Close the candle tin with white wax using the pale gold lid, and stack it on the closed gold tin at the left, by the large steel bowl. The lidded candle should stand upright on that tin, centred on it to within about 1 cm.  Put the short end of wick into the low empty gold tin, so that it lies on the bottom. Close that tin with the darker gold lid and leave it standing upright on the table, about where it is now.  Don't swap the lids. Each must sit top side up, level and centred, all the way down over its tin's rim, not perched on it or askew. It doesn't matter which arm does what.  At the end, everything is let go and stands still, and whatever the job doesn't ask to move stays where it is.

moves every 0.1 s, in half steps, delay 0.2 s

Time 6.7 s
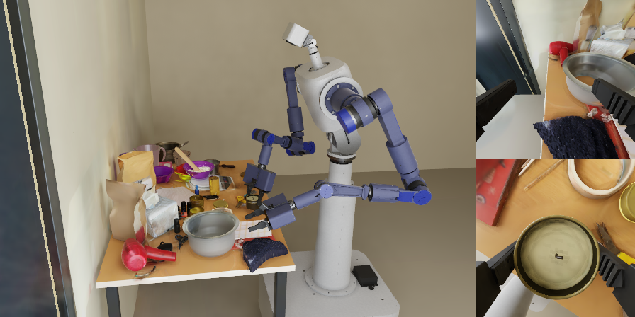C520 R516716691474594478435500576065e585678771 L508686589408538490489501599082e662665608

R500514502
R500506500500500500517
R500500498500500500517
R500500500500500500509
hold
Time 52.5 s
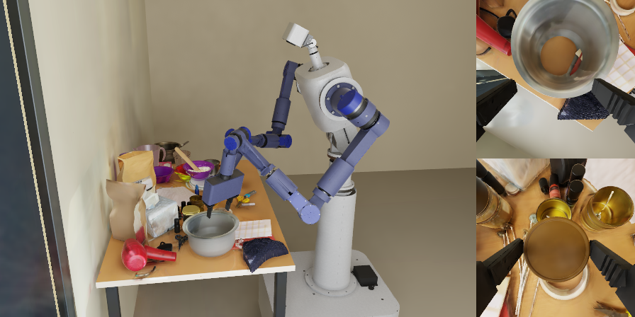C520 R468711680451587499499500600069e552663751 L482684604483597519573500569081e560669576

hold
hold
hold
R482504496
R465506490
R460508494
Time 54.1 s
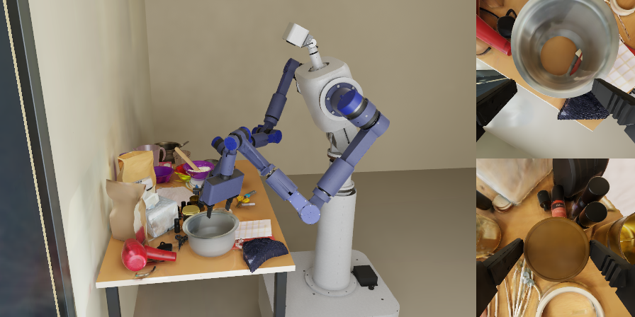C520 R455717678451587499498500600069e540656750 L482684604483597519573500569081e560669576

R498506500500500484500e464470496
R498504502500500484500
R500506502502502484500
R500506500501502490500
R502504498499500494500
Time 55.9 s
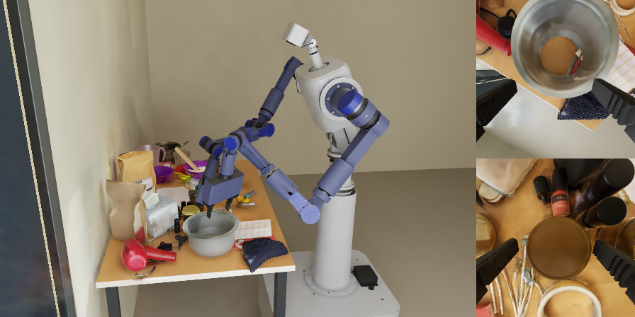C520 R454717678466594500499500600082e531648749 L482684604483597519573500569081e560669576

R504422517
R516436554
R529454588
R533472600
R531478600e512558578
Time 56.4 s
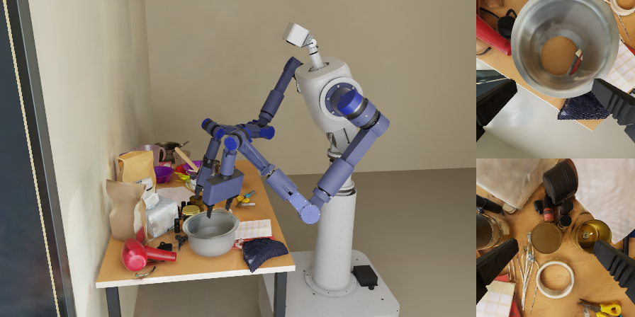C520 R457699689466594499499500600082e532654756 L482684604483597519573500569081e560669576

R527482587
R522486575
R518490556
R512492541
R506496521
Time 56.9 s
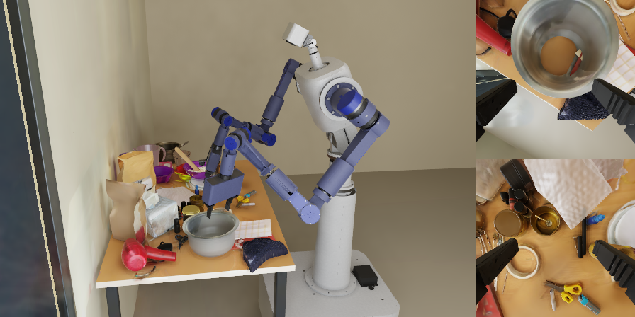C520 R464694711466594500499500600082e535666771 L482684604483597519573500569081e560669576

R502500504
hold
hold
hold
hold
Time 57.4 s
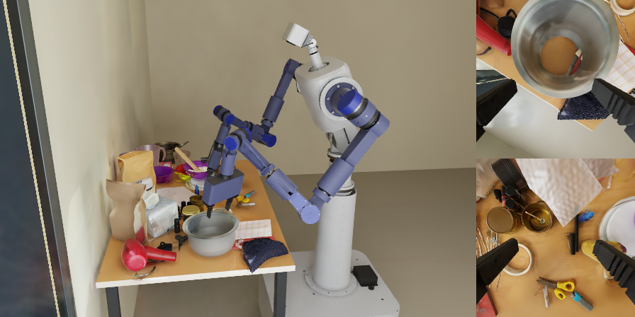C520 R465694713466594500499500600082e536667774 L482684604483597519573500569081e560669576

hold
hold
hold
hold
hold
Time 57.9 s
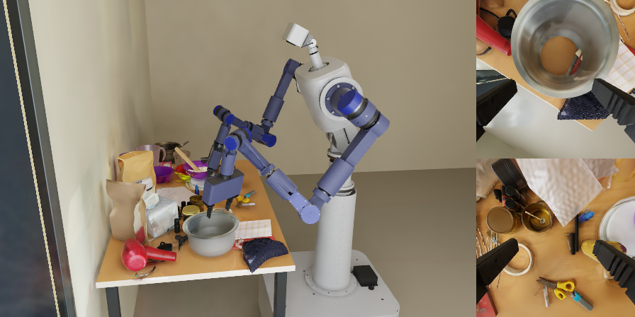C520 R465694713466594500499500600082e536667774 L482684604483597519573500569081e560669576

hold
hold
hold
hold
hold
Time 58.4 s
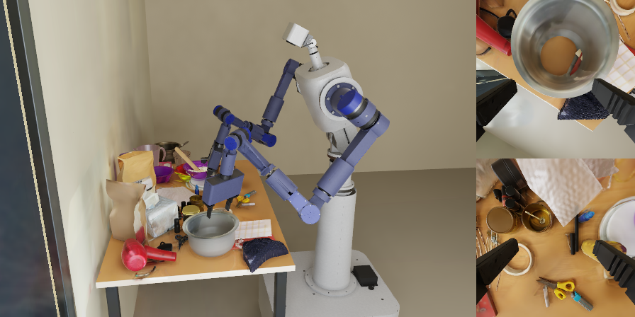C520 R465694713466594500499500600082e536667774 L482684604483597519573500569081e560669576

done
